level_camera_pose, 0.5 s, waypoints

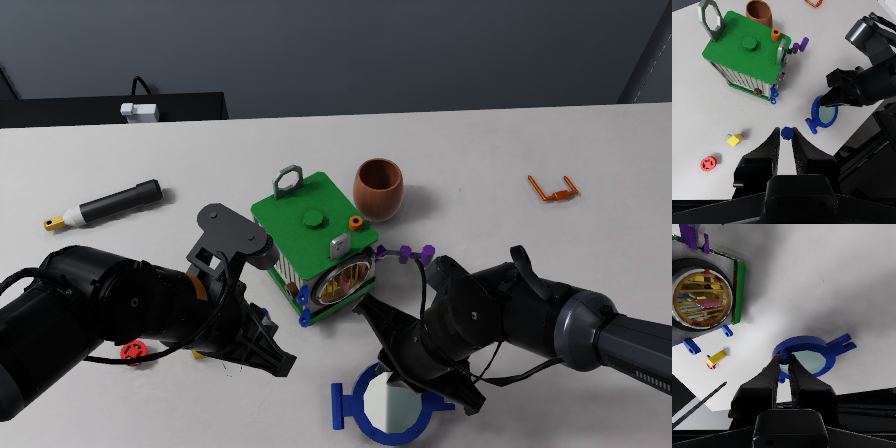R 63 639 258, -34 93 13, 74 35 -57, 12. L -80 547 266, 38 87 32, 79 -12 -60, 14. Camera 719, 0 81 59, 100 0 0
R516660314466593513574535443012 L480637317538587532579488440014

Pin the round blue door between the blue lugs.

R514650321454577545574561472000 L480637317538586533579488440000
